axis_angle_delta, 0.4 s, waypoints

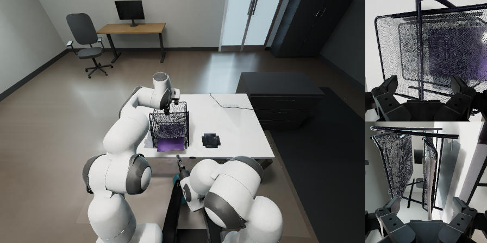R 454 76 83, 94 35 -3, -1 -4 -100, 85. L 708 136 326, 34 0 -94, -94 1 -34, 85. Camera -43 19 1003, 68 2 -73, 0 -100 -3

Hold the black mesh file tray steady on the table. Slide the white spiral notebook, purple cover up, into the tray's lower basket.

right position: -0.1 -0.2 0.3; rotation: -0.58 -0.65 -0.49 0.8; gripper: 8.5
left position: 0.2 -0.1 0.0; rotation: -0.70 0.43 0.56 0.3; gripper: 8.5
